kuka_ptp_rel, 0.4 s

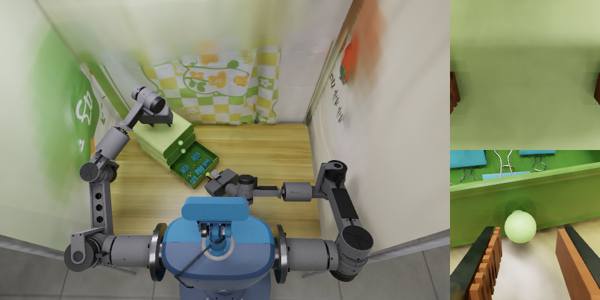R joints -18 89 -91 23 60 62, 374 57 71, 60 50 -63, 64 -77 1, 27. L joints -25 82 -43 -94 96 -35, 547 280 235, 21 0 -98, 1 -100 0, 68. Camera -116 -37 1232, 47 3 -88, 2 -100 -2

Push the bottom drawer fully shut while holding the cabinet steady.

R: PTP_REL {A1 -3.21, A2 0.15, A3 0.25, A4 -4.00, A5 0.06, A6 0.58}
R: GRIP(8.4)
